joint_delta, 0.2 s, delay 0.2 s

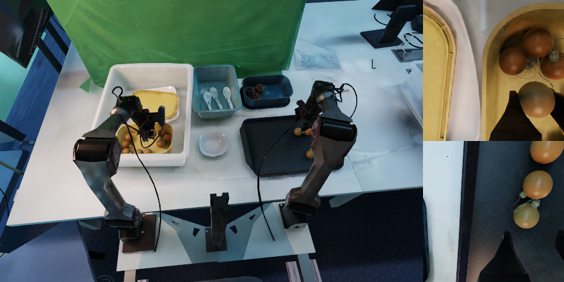R joints -19 107 -79 2 64 59, 353 -415 83, 3 -1 -100, -98 -20 -2, 51. L joints -6 104 -72 -8 57 87, 363 239 75, 10 -11 -99, -100 -2 -9, 36. Camera -179 15 893, 51 -3 -86, -7 -100 -1

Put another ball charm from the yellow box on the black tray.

R500498502499511502501 L522373453413600390490
